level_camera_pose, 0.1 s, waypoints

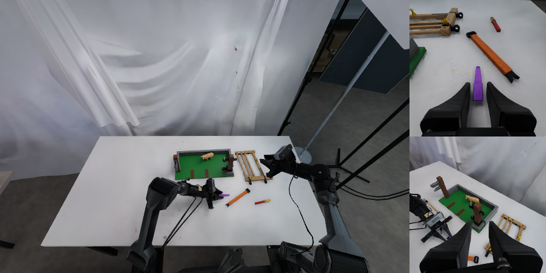R 264 642 434, -59 50 64, 73 -1 68, 24. L 83 953 401, 86 50 6, 7 0 -100, 24. Camera 967, 0 75 66, 100 1 0
R566660359441550564573499568024 L521738350586550506507500400024

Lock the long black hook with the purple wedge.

R566660359441550564573499568025 L521738350586550506507500400000
